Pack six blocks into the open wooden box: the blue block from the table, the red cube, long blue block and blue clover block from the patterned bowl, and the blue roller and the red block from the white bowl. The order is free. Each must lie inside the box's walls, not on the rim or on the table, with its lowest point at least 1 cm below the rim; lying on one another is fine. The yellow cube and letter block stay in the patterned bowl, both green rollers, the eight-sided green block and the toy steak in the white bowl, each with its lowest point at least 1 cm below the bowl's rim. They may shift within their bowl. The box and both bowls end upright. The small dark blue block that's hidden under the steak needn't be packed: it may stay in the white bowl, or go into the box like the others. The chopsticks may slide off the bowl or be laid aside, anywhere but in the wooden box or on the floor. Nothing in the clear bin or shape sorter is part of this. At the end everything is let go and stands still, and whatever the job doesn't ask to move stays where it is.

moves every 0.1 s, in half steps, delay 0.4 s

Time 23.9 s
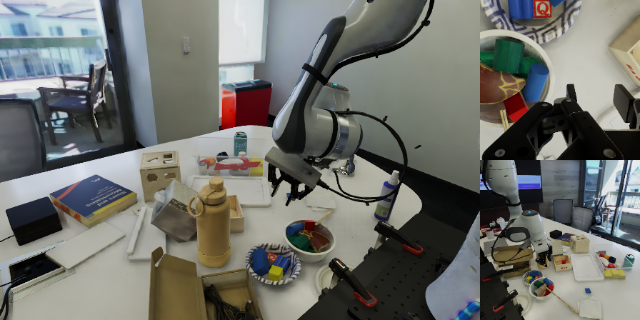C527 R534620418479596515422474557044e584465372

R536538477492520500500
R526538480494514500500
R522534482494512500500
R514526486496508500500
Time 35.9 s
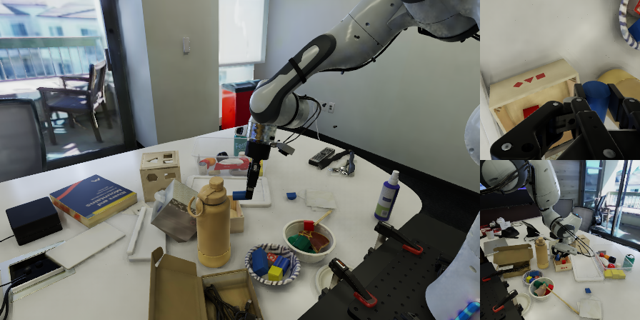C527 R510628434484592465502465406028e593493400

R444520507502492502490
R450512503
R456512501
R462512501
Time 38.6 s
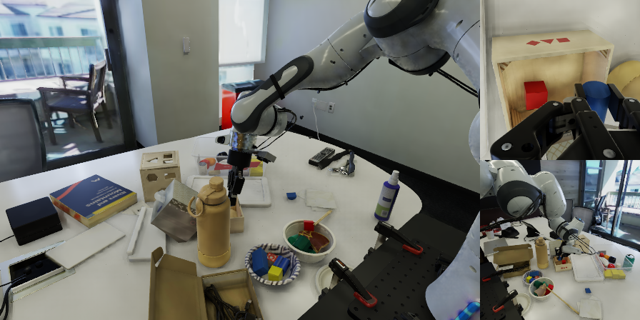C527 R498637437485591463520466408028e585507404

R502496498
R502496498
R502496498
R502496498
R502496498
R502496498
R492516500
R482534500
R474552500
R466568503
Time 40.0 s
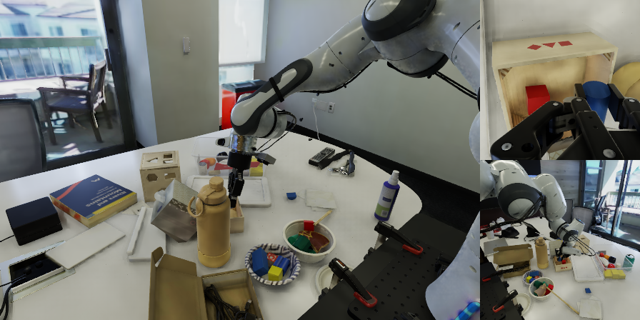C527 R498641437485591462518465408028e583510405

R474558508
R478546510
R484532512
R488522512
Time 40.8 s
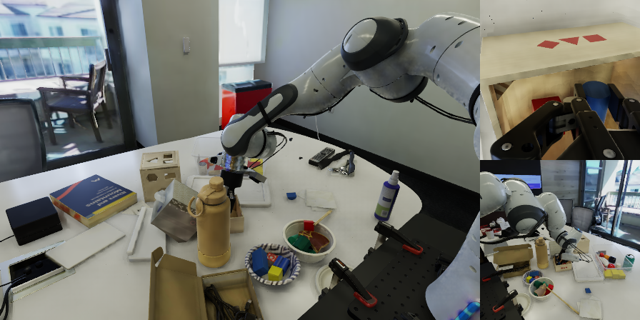C527 R492655436484591461517464408028e577522405

R496510504502498500507
R496510502
R496510502
R496508502
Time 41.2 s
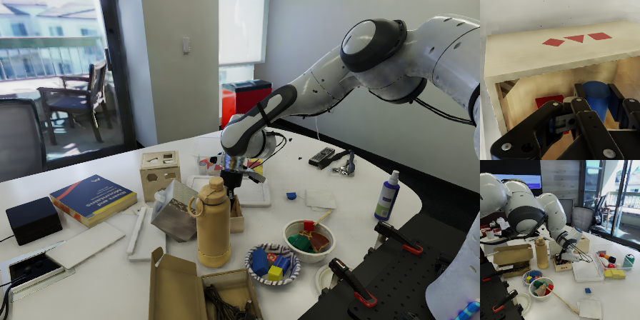C527 R491655437484591462517464408034e577523405

R516478492
R536446479
R548414481
R554390485
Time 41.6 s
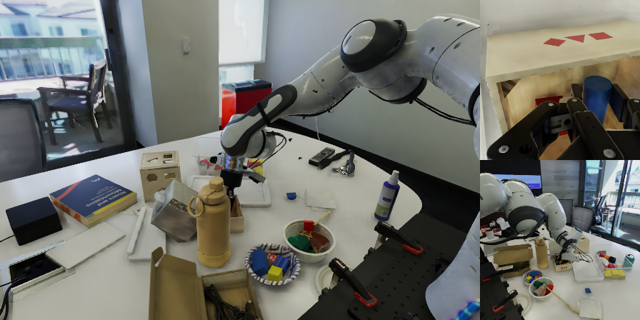C527 R491655437484591462517465408035e578521405

R550394487
R546408481502500502500
R545430457502500508500
R545444435502502516500
R548456417504504520500
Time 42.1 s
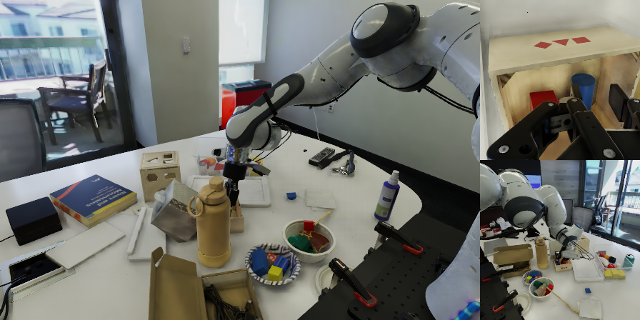C527 R496644438483591463518466408035e583513405

R554460407506504522500
R558460403518508520500
R558460401528510515500e533386445
R560462399538512509512e497376430
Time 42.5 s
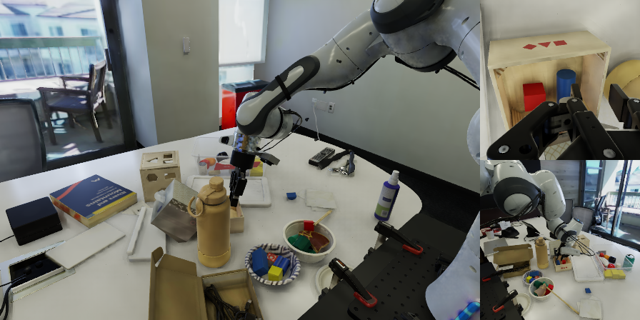C527 R500636434478591465517469407035e590503404

R562462397542516503512
R566466401544518497521
R566468407544518493512
R560470411540516491523
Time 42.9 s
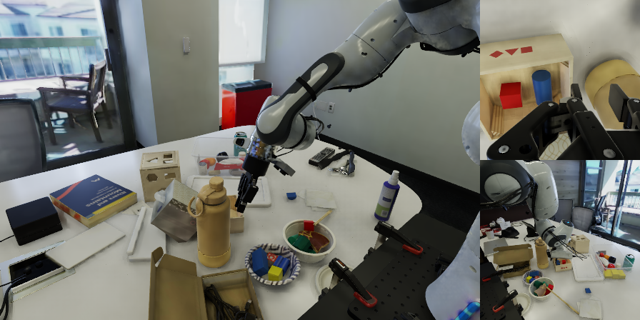C527 R505634423466591477514481403037e596493400

R554470415536516491515
R549476421524510490521
R547484425514506488514
R543496435506504488506
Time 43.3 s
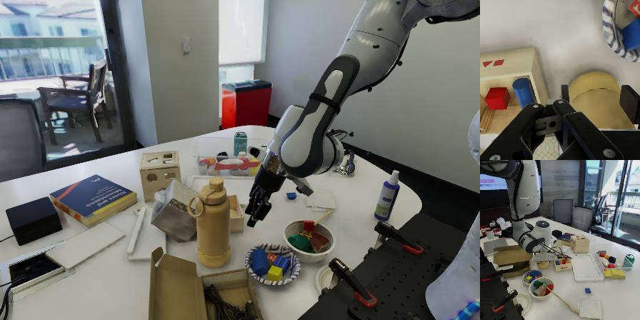C527 R514633408466594501504503400062e582480388

R541506449502504488500
R533506465502502492500
R526512476500502492500
R520516480500502494500
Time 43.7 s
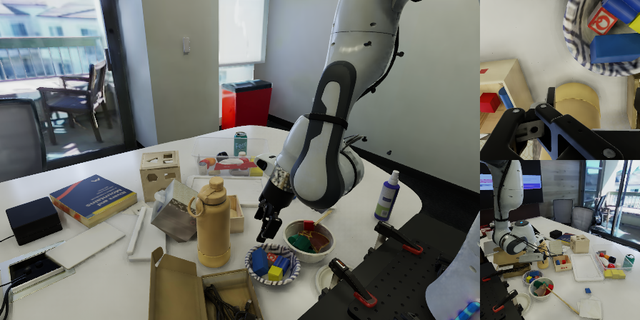C527 R518633397470595508501509400079e570476378

R516518482
R512522484500500496500
R508526488
R506528492
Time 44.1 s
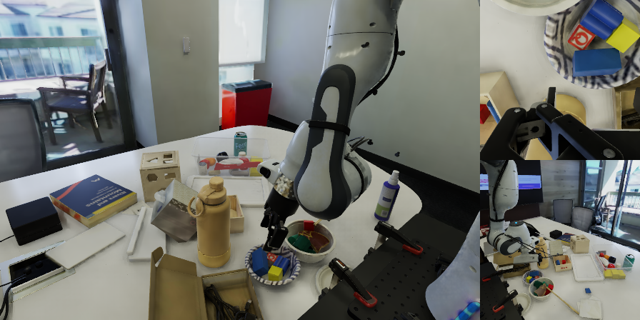C527 R522634393474596509501509400079e566475375

R502524496502500498500
R500526500
R496526500
R496522500
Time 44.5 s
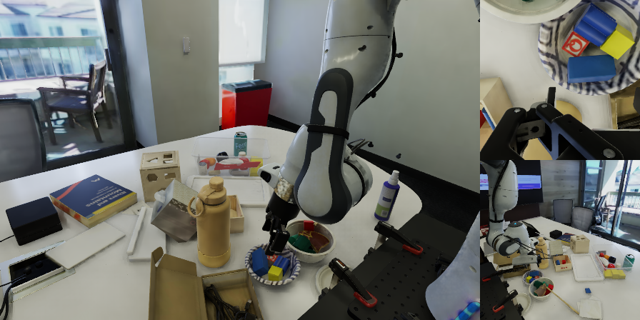C527 R523637391476597508501509400079e564476375

R498518502
R498514502
R500510502
R500510500
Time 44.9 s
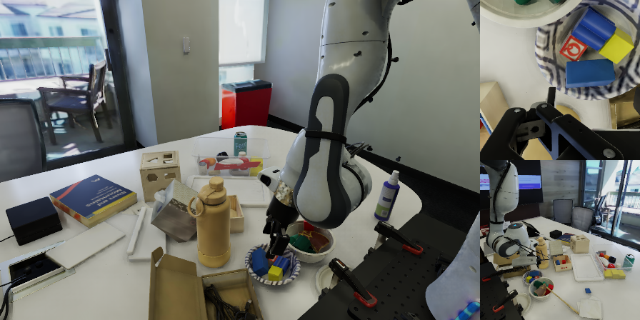C527 R523639391476597509501509400079e563478375

R500508500
R500510500
R500510500
R500508500
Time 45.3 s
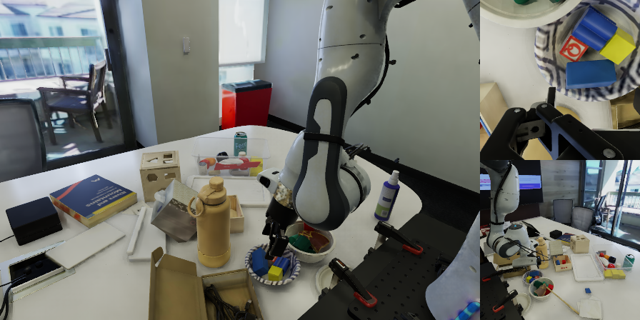C527 R523639391476597509500509400079e562479376

R500508500
R500508500
R500508500
R500508500
R500508500
R500508500
R500506502
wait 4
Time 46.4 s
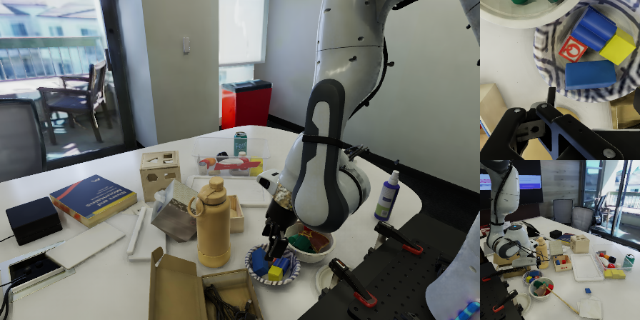C527 R523640391477597509500509400079e561480376

hold
hold
hold
R498516500
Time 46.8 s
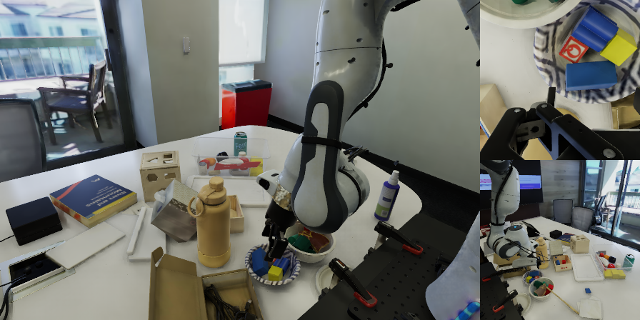C527 R523641391477597509501510400079e561480376

R496534500498498500500
R492546500
R490552502496496500500
R490546502
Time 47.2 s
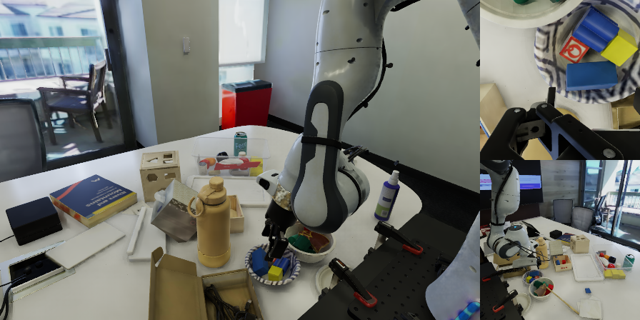C527 R523641391477597509501510400079e560482377

R490540502
R490532502
R490526502
R492520502
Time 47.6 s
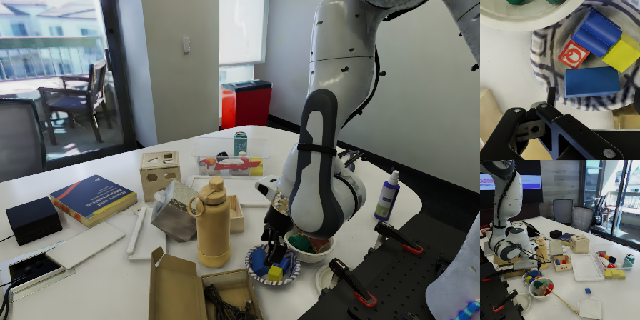C527 R522646391477597508502509400079e559485379

R492518502
R492518500
R492520500
R492516500
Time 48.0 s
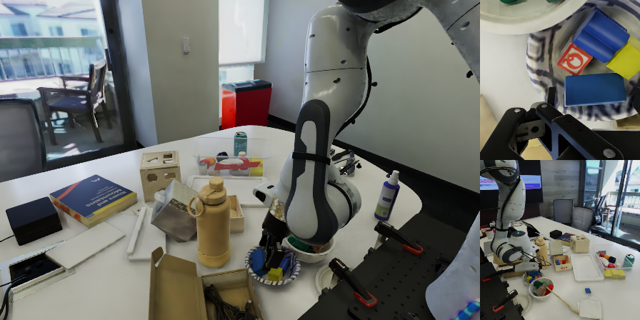C527 R521650392477597507503508400079e557489381

R494512498
R494508498
R496504498
R496502498
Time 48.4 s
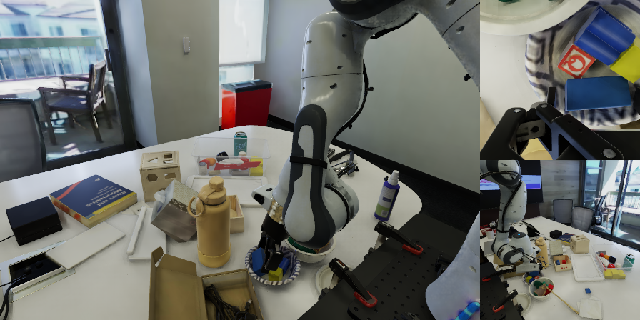C527 R521653392477597507503508400079e556492382

R496500498
R496500498
R496500498
R496500498
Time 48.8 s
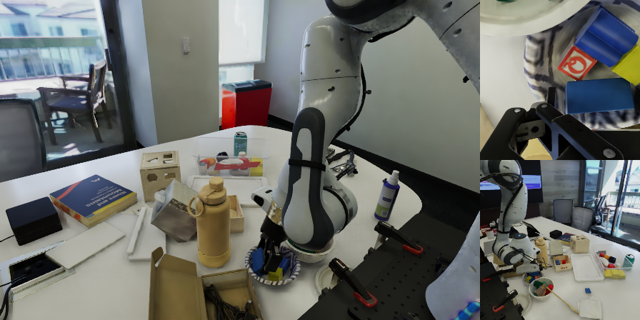C527 R520653392477597507503508400079e556493382

R496500496
R498500496
R498500496
R498500496
R498500496
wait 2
R500502498500500500460
R500502500500502500460
R500502500500502500460
R498500500500502500460
R498500500500502500460
R498500500500502500460
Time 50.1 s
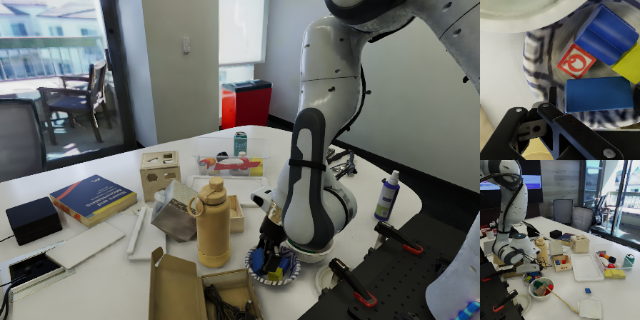C527 R520654392477597507504508400067e556493382

R504478496500502500460
R508456494
R504428504
R502402512
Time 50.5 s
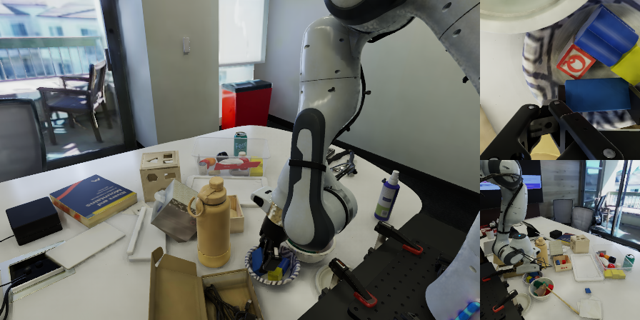C527 R520654392477597507504508400061e556493382

R497384536
R495374552
R495382564490500488490
R497394568488496478490
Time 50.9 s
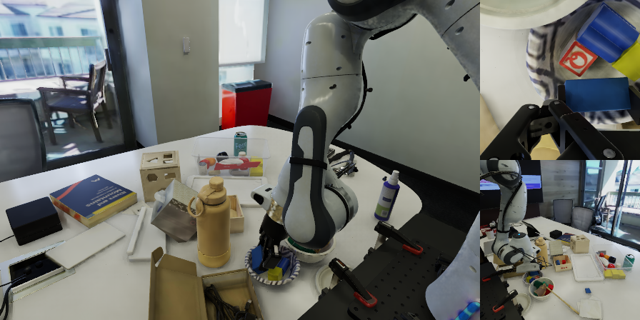C527 R519650393476597509504510401061e558488380

R491412568483492466490
R483424568479486460490
R477438572477484454490
R473450577477482452490
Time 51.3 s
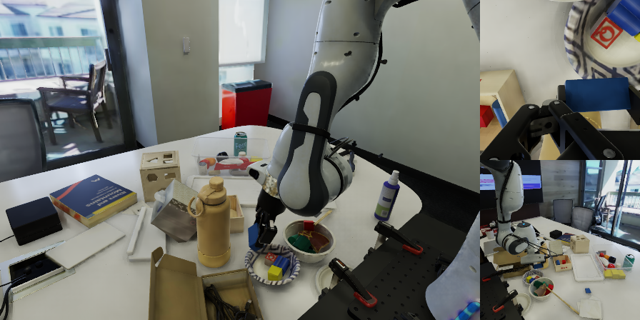C527 R517636403480598507505508400061e565477376

R468464581475480452490
R464478583473480453490
R458498587471480453490
R454514589469482453490
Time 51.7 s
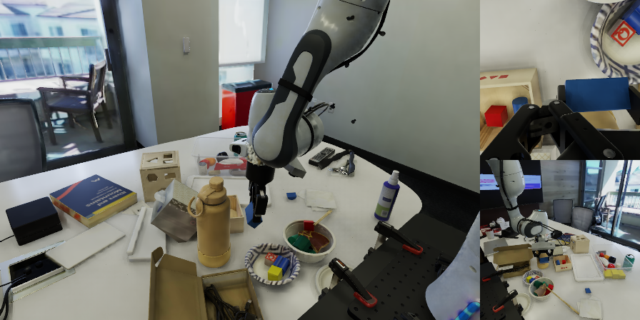C527 R515626414501600496512496401061e568472372

R450528585471484459490
R446536581473486467490
R457532557482490478490
R459530551486494486490
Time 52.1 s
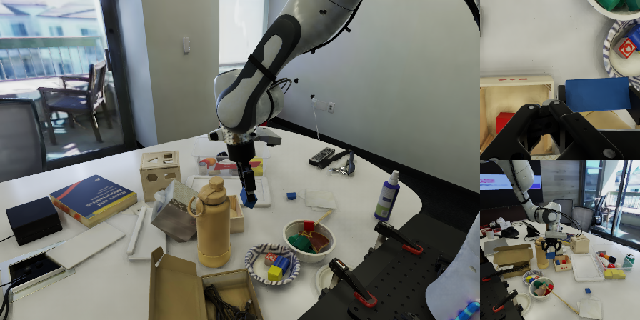C527 R511620425525596485518480404062e562480375

R465524545490496492490
R471512535492496494490
R473512531494496496490
R474512522494498498490
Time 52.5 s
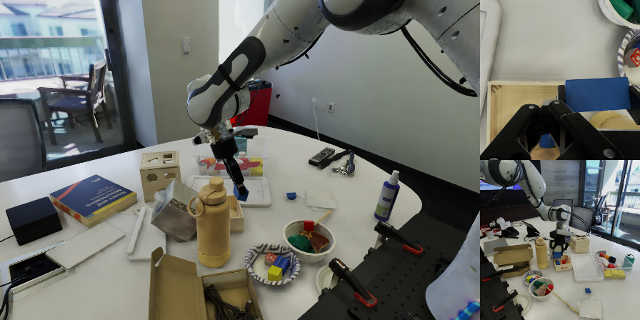C527 R505625435538590479519470407062e553497382

R478512518494498498490
R484508512494498498490
R488508506494498498490
R490508502494498498490
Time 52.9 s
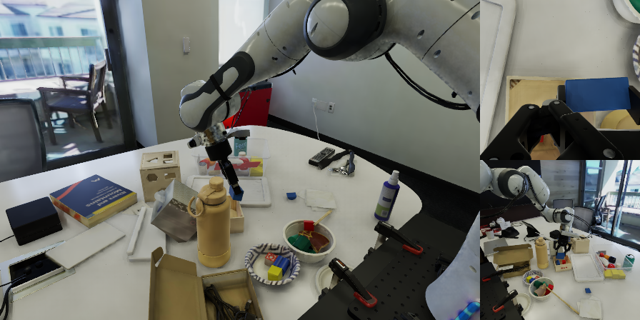C527 R502628440540589478519469407062e551507385

R492508500494498498490
R494506500494498498490
R496506498494498500490
R498506498494498500490
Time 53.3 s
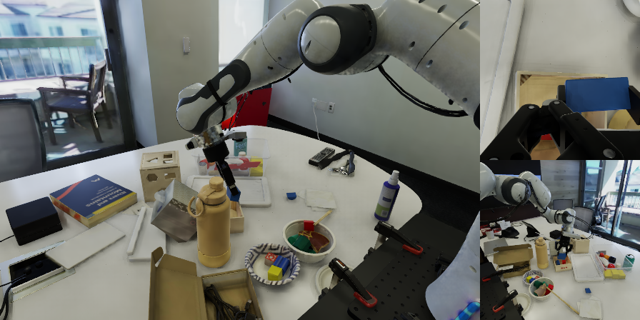C527 R500631442540589478519468407062e549512386

R498502496494498500490
R498498496494498500490
R496494496494498500490
R496492496494498500490
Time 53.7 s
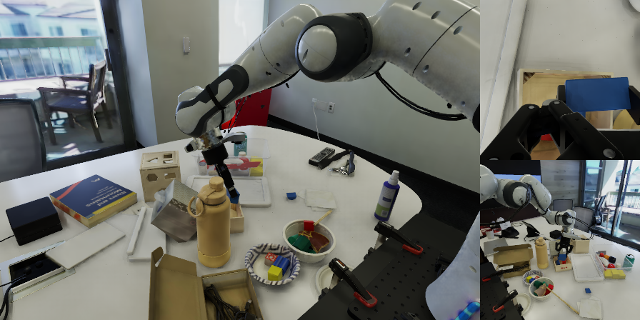C527 R500633443541589478519468407061e549515386

R496492496494498500490
R498492496494498500490
R498492494494498500490
R498492494494498500490
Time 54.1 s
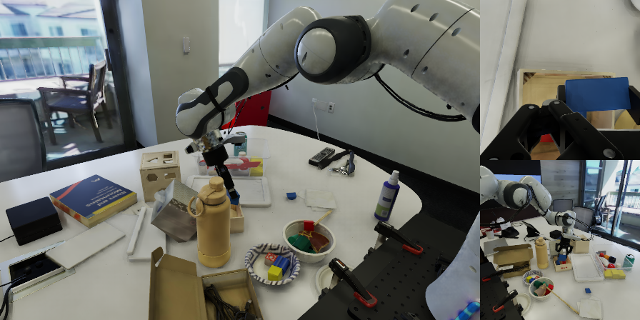C527 R500634443541589478519468407061e549516386

R498492494494498500490
R498492494494498500490
R498492494494498500490
R498492494
R498494494
R496498494
R496500494
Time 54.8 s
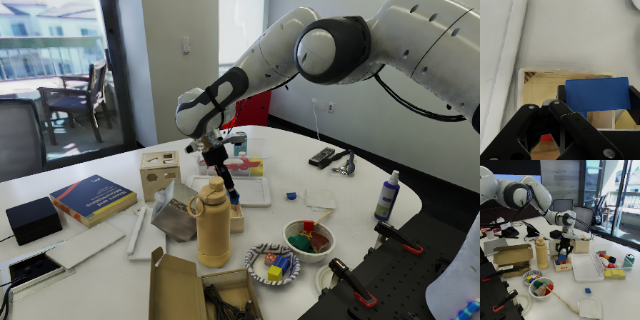C527 R500633443541589478520468407061e549516386

R496502494
R496502494
R496500494
R496500494
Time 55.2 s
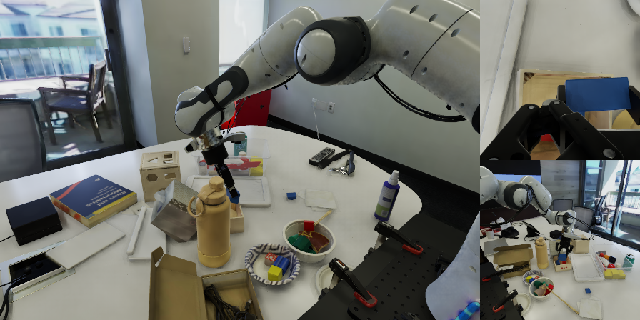C527 R500632443541588477520467408061e549516386

R496500494
R496500494
R496500494
R496500494
R496500496
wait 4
R500512498506504510490
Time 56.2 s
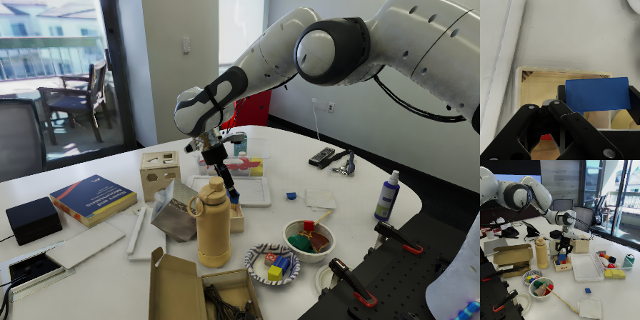C527 R500632442541588477520466408061e549516386

R502524498514508520490
R504538498516508524490
R514540490514510520490
R516544484510510514490
R514548482506508508490
R510546482504506504490
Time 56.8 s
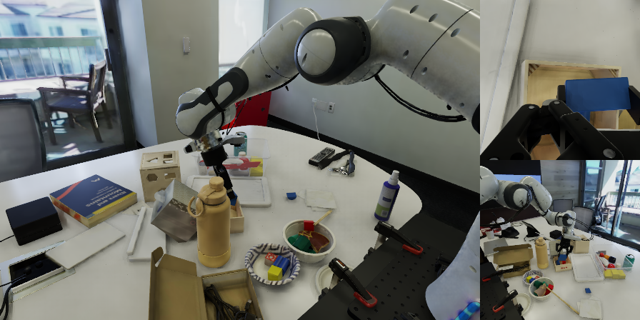C527 R497637444534592480522472407061e549515387

R504546486504506502490
R502540492504506502490
R500536496504504502490
R498524500504504502490
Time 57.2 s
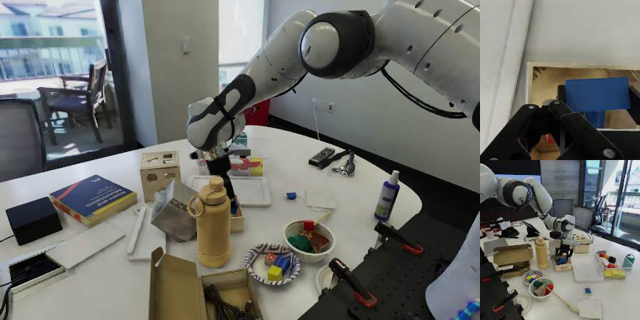C527 R499645443530594482521475406061e551514388

R496514504506504502490
R494506506506504502490
R494502506506504502490
R496502506506504502514
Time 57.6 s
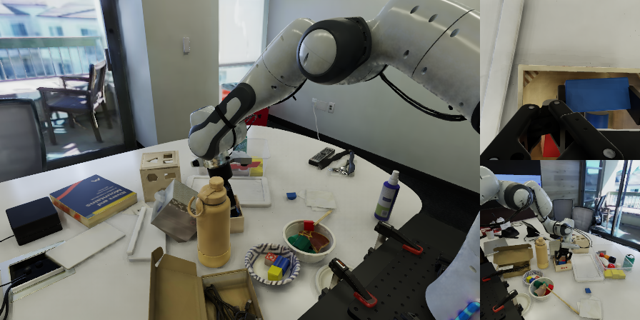C527 R500650441530594481521474406061e550516388

R496502504504504502507
R496502504504504502507
R498500504504504502500
R498500502504504502500
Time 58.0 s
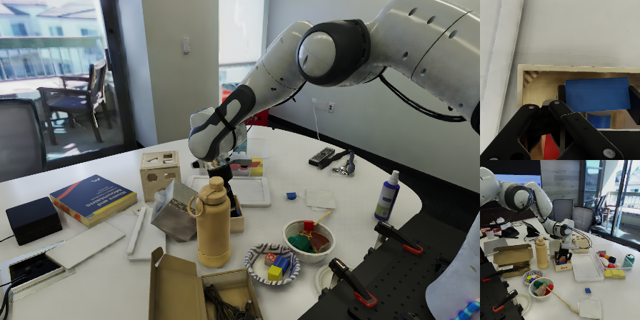C527 R500650442529594481521475406061e550517388

R498500502504504502500
R508472494504504502500
R516444484504504502500
R518416484504504502500
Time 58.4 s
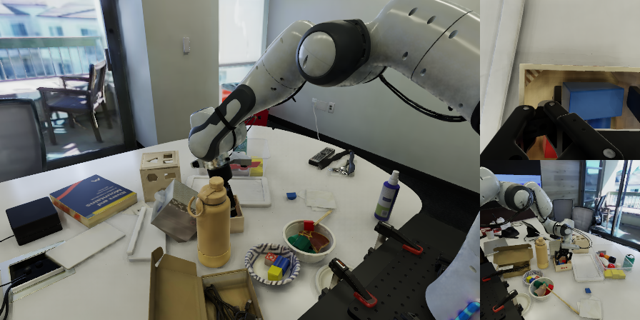C527 R500650442529594481521475405068e550516388

R520396486
R538394497
R558402507
R580426516504506502500
R593448526508506506500
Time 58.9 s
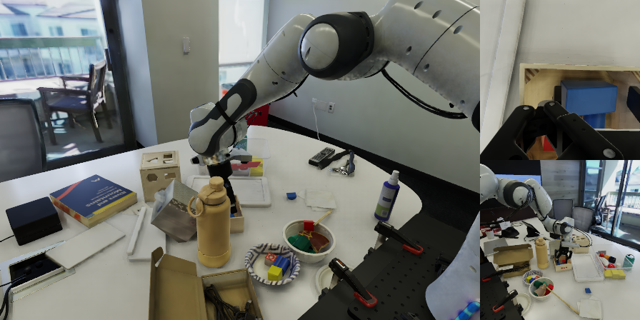C527 R499644442528594482521476405068e552511388

R599468534512506514500
R597482538516506520500
R599490538518506522494
R597492534520506524494e560428495
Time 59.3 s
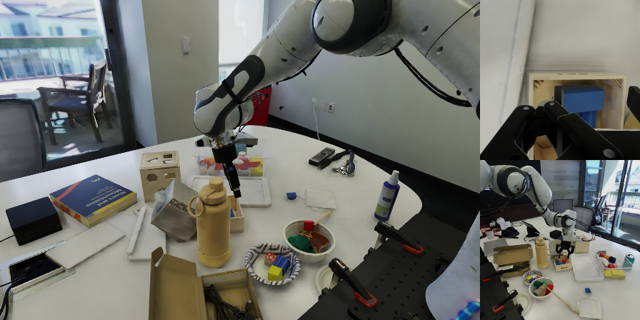C527 R505632447526595483518478404068e557502388

R593494532520508524495e558436495
R591496530518508524500
R589498530516508522490
R587500532514506520490
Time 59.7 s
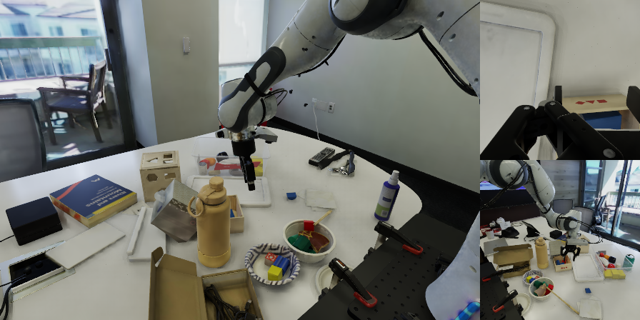C527 R517632457515598489515487402062e565495390

R585502534510504514492
R581504534506502510500
R575508535504500506493
R571514537502498504493
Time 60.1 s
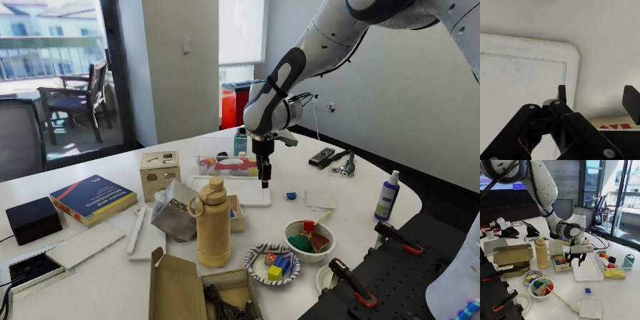C527 R529635465504600497511497401052e572492393

R565520535502498504494
R559526539
R551526537
R543526535
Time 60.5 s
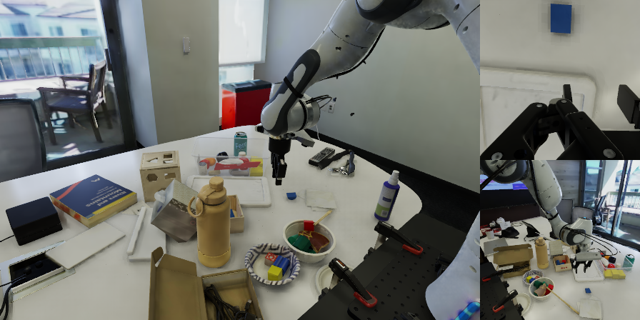C527 R542636472502600498509498400045e579492396

R528520525
R522518520
R516516516
R516514516
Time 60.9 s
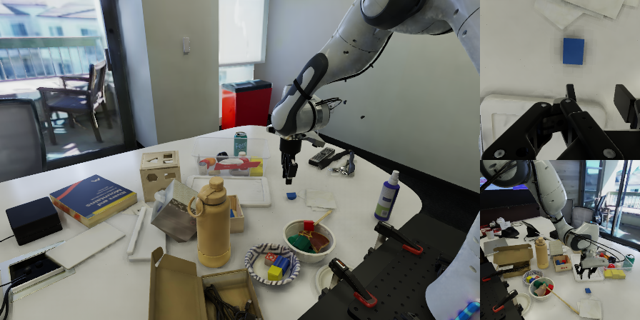C527 R551639477501600498509498400045e583495399

R512512512
R508514508
R506516506
R504518504
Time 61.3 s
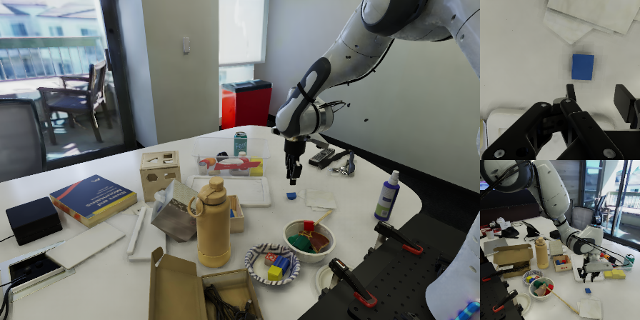C527 R554641480501600498509498400045e584497401

R504520502
R502520502
R502516502
R502510504
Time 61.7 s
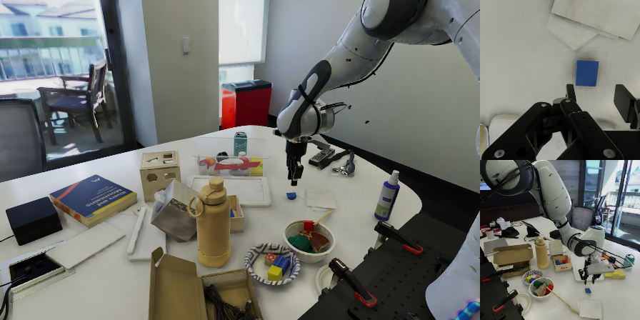C527 R555643481501600498509498400045e585499402

R502504504
R502502504
hold
hold
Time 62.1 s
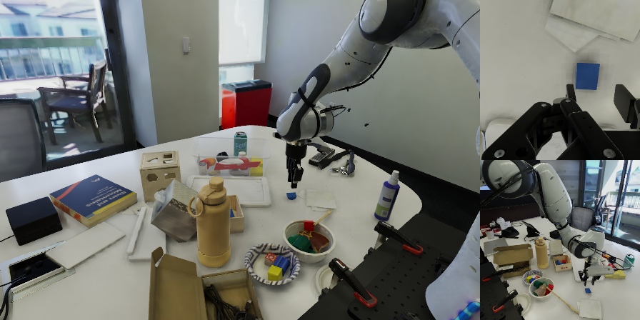C527 R556645481501600498509497400045e585501402

hold
hold
hold
R502500496
R502500494
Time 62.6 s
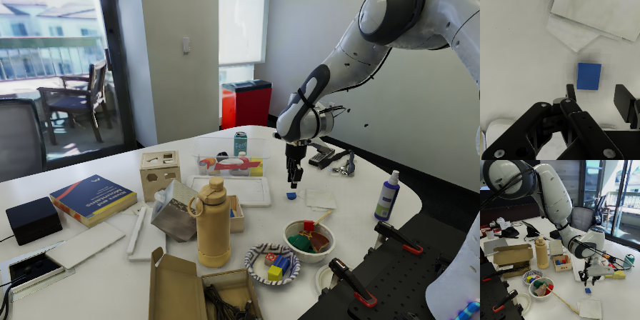C527 R555645481501600498510498400045e585501402

R502498494
R502498494
R502498494
R502498494
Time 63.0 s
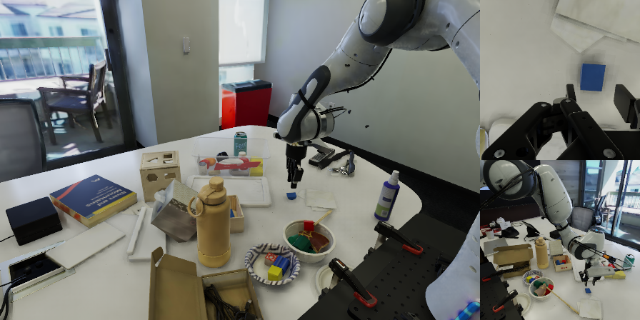C527 R556646482500600499510499401045e585501403

R502496494
R500496496
R500494496
R500494498
R500494498
R500494498
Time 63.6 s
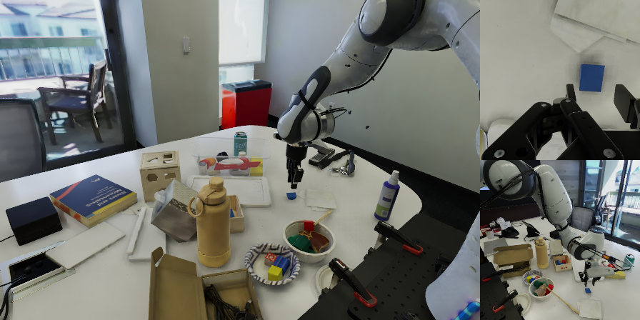C527 R556646482500600499510499401045e585502403

R500494498
R500494498
R500494498
R500494498
R500512496500502500500
R502530496500504500500
R502544496502506500500
R502554500502506500500
R502554502502506498500
R500550506502506498500
R498542510502506498500
R496536516502506498500
